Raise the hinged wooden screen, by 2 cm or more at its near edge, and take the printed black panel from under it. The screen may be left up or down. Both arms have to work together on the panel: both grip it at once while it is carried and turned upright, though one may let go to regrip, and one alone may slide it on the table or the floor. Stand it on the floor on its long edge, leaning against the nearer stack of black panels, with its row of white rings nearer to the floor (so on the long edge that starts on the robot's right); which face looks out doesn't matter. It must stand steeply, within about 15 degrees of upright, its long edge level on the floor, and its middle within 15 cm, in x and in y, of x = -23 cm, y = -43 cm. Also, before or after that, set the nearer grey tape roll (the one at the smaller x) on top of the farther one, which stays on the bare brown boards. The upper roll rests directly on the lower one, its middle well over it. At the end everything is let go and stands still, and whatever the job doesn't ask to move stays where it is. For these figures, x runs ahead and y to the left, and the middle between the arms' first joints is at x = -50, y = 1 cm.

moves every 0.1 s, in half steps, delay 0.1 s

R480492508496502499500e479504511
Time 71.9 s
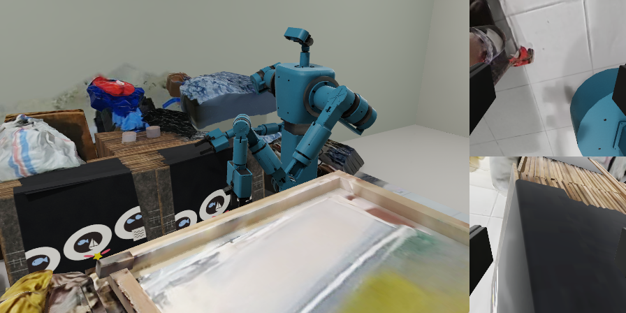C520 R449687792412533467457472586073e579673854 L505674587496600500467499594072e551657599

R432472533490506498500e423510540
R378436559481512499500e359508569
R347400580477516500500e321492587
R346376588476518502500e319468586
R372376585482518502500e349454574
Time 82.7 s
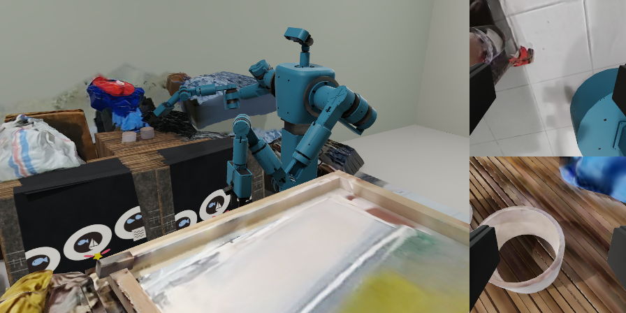C520 R365677902428569509528516595064e495623891 L505674587496600500467499594072e551657599

hold
hold
hold
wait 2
R494510500502500501471
R489516502502500501471
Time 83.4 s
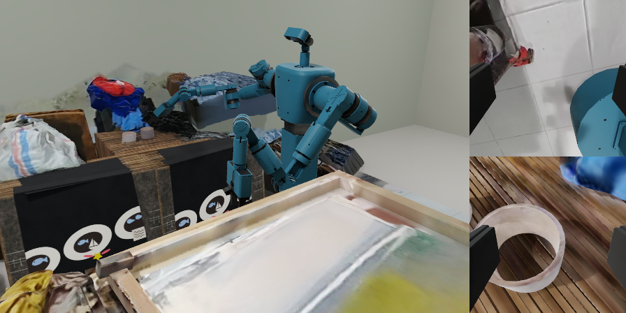C520 R365678902428568509528516595058e495624891 L505674587496600500467499594072e551657599

R489520502503500499483
R489518502
R487516500
R491514501
R492512499
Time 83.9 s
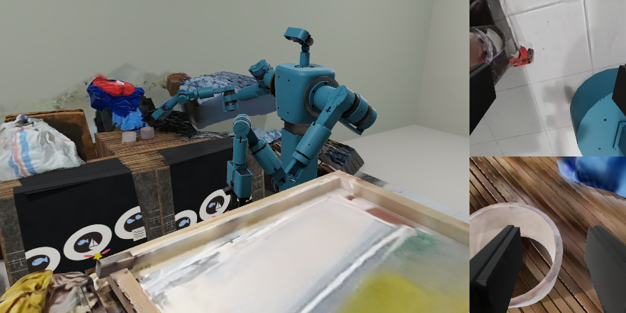C520 R362683903428568511528515595037e492626888 L505674587496600500467499594072e551657599

R494508500
R496508500
R497508501
R496510499
R496508500
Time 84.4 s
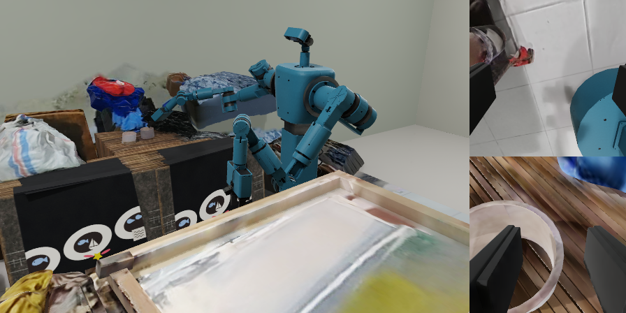C520 R361685903428568511528515595036e490627886 L505674587496600500467499594072e551657599

R497508501e496492500
R497508501e496490500
R497506501
R497504501
R497504501
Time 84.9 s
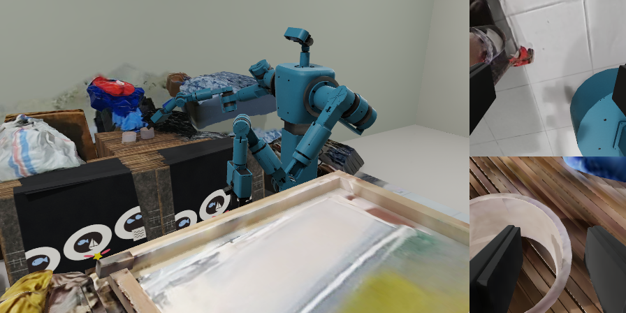C520 R360688902428569510528515595036e489626885 L505674587496600500467499594072e551657599

R498504499
R498506499
R497506501
R498506499
R498504499
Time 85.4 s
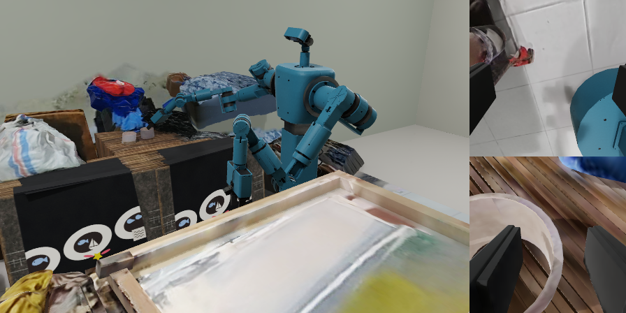C520 R359689903428569511528515595036e488627884 L505674587496600500467499594072e551657599

R498504499
R497506501e497490501
R497506501e496488500
hold
R499500502502500501464
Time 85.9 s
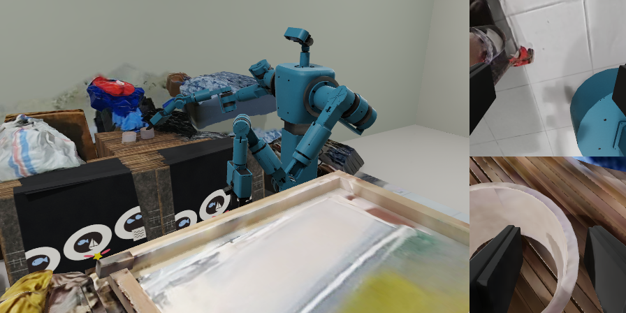C520 R359691902428569510527515595036e487626884 L505674587496600500467499594072e551657599

R500502500502500501464
R500500500500500500476
R500500500500500500488
R500500500500500500488
R500500500500500500488
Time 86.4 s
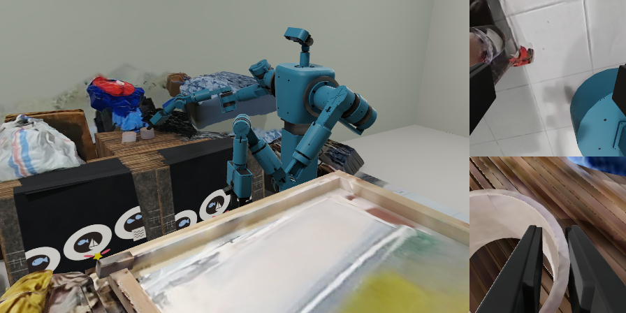C520 R358690902428568510527515595013e487625884 L505674587496600500467499594072e551657599

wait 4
R500482500
R501462498
R495440492
R486426486
R474422473
R467424462
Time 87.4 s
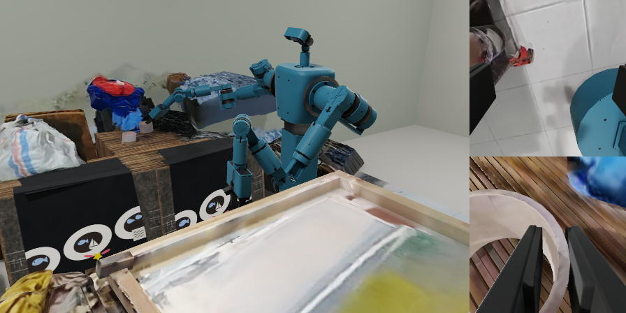C520 R357678900428569511528514595013e487621886 L505674587496600500467499594072e551657599

R479456475
R493486491
hold
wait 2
R490506488498502499490e486502486
R462516458e457508454
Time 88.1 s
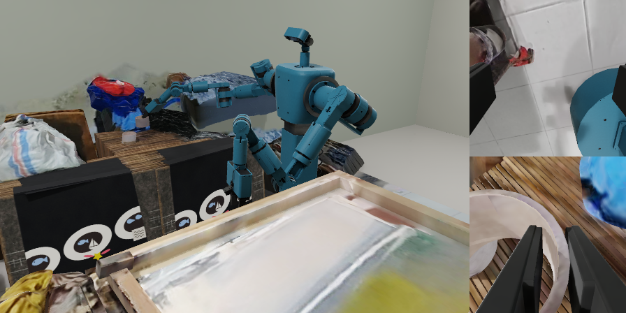C520 R353670897428568511528515595013e482619882 L505674587496600500467499594072e551657599

R432520424e430510419
R421516398e419506395
R427502398e429498399
R452496429e454494429
R480494469e481496470
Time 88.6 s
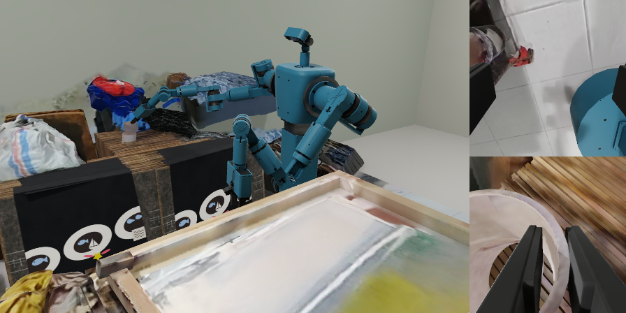C520 R338674877428569511528515595013e468620864 L505674587496600500467499594072e551657599

R496498494
hold
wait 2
R500502500
R500504500500498500490
R500506500
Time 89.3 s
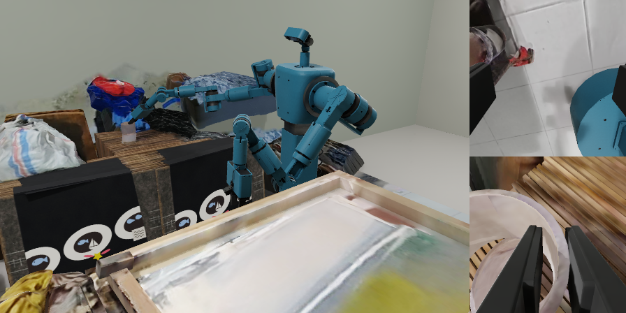C520 R336674874428569510528515595013e466620860 L505674587496600500467499594072e551657599

R500506500
R500506500
R500506500
R500506500
R500504500
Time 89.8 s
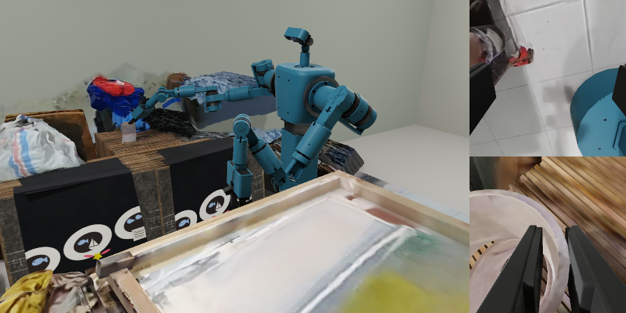C520 R336674875428568510528515595013e466620860 L505674587496600500467499594072e551657599

R499504502
R500506500
R500506500
R498506499
R498506499
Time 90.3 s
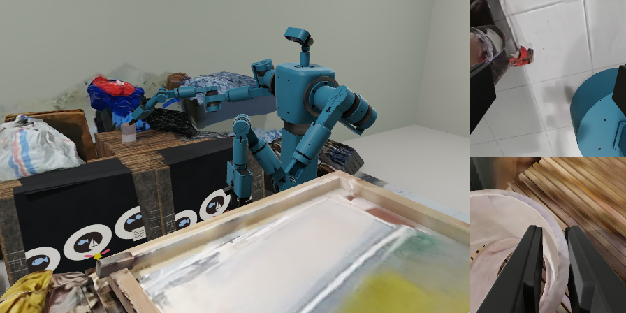C520 R336675876428569510528515595013e466621860 L505674587496600500467499594072e551657599

R500506500
R500500500
R500500500
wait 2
R500500500500500500519
R500500500500500500519
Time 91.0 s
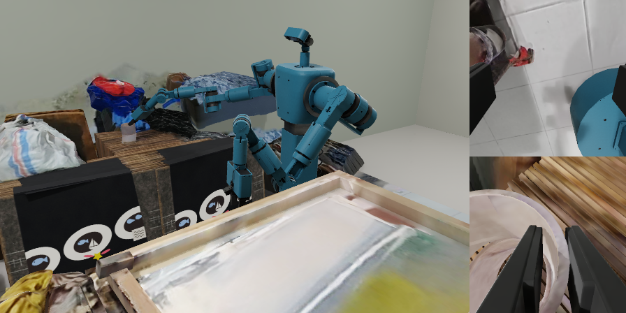C520 R336676876428568510528515595015e466621860 L505674587496600500467499594072e551657599

R504478500500500500512
R507456498
R528430493502500501516
R547412490502500501516
R566412488502500501507
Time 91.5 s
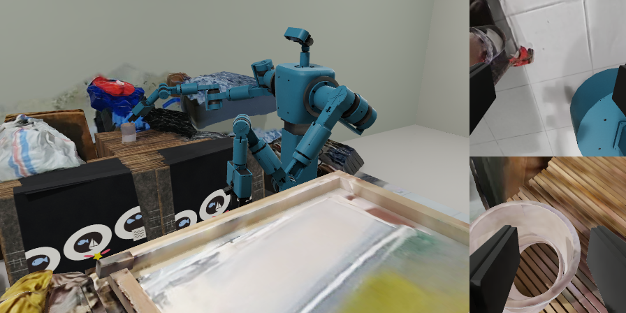C520 R340666872428569510527515595043e469619867 L505674587496600500467499594072e551657599

R576418484e553506564
R547454494e531514531
R511488498
hold
hold
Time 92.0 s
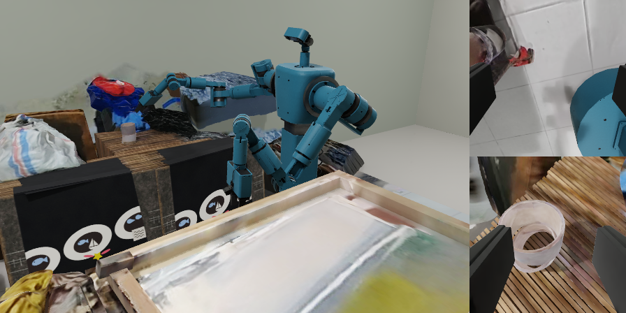C520 R351652871428568511528514595046e477618878 L505674587496600500467499594072e551658600

hold
L495506509497498501500e499504508
L484520532493496502500e499516532
L472534564490494505500e501530560
L461540592485492512500e503538584
L456536612486490516500e508540599
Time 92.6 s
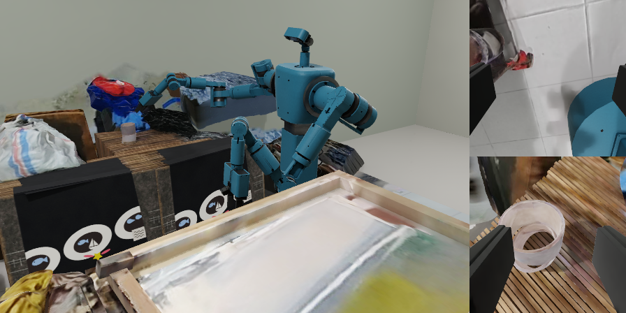C520 R351652871428568511528514595046e477618878 L500679596493599493462504593072e551661608

L457526621489492519500e510536604
L462512614492494523500e513528597
L472500594497494520500e514520578
L484498560500496513500e510512548
L495500524e506504519
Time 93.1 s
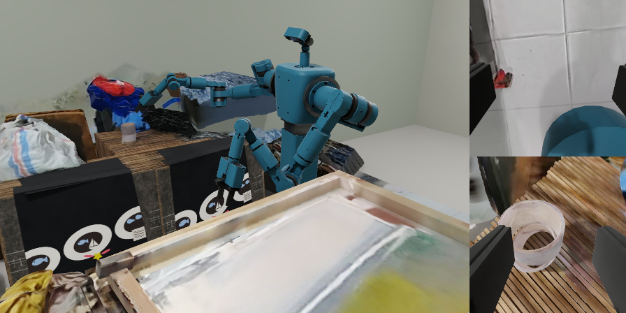C520 R351652871428568511528514595046e477618878 L491683622477596483454504589072e554669630

L500500506
hold
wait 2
L504504495498498499500e504502500
L514520484495488496500e512508502
L530538471493476491500e523516508
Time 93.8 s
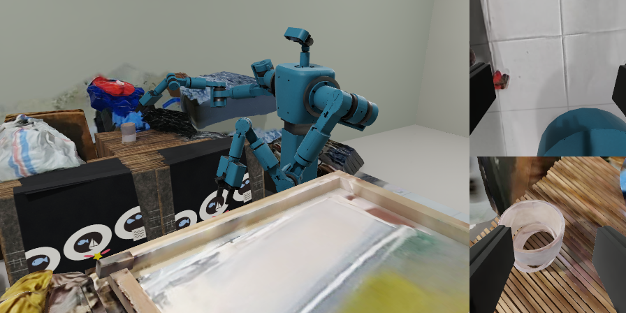C520 R351652871428568511528514595046e477618878 L491683624476595482452505588072e555670633

L549554460488468487500e532522512
L567566452482460485500e543528516
L584572446475454480500e551532519
L601570441469450480500e558532522
L613564444465450480500e566534524
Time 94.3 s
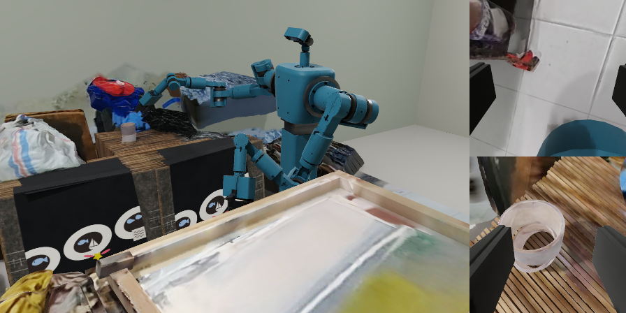C520 R351652871428568511528514595046e477618878 L507698611498592460426526562072e565676637

L624554448458452480500e571532526
L630540454451456482500e575530528
L628528464449464483500e578526527
L621514472448470485500e576522526
L612502480447478487500e573518527
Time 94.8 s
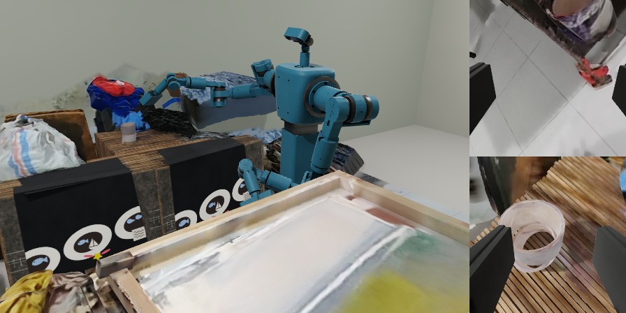C520 R351652871428568511528514595046e477618878 L539709598533565432416553511072e584684643

L598494489449484488500e569514526
L582488498455490490500e562510523
L567484504460496492500e554506520
L551486506468500494500e545504517
L536490507478500496500e534502513
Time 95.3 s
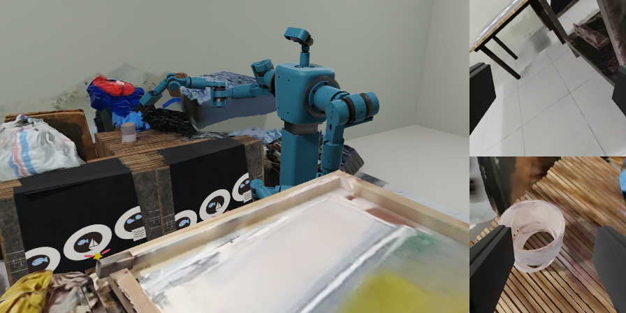C520 R351652871428568511528514595046e477618878 L561706596545529415421557477072e599687649

L520494503488500498500e519500507
L508498501e508500503
hold
hold
hold
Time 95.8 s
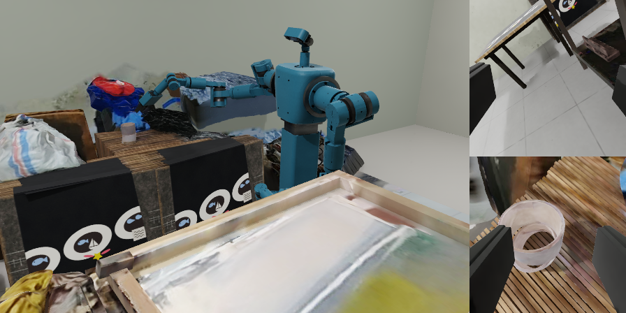C520 R351652871428568511528514595046e477618878 L565704597545521413422556472072e605687650

hold
L514500490493500495500e511502493
L553496462475500482500e543506477
L597486427453504466500e582508456
L632472404438510449500e620504436
L645458396427520437500e643490421
L640448398426530428500e652474411
